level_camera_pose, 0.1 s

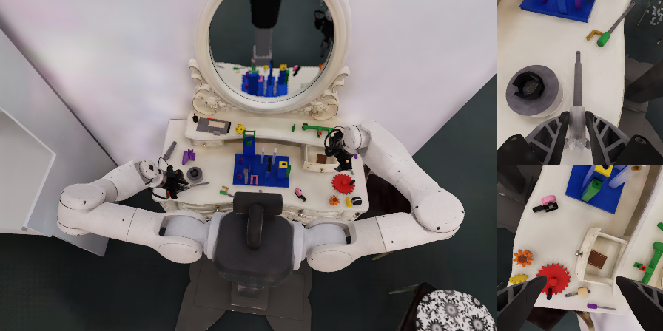R 351 1010 568, -9 98 20, -23 -21 95, 82. L -270 1185 522, 50 85 15, 24 3 -97, 18. Camera 1242, 1 88 47, 100 -1 0
R588753392491598520477479595082 L433796380550585515524503403018

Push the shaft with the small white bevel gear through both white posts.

R588752392491598520477479595082 L438788383551584520521511403000
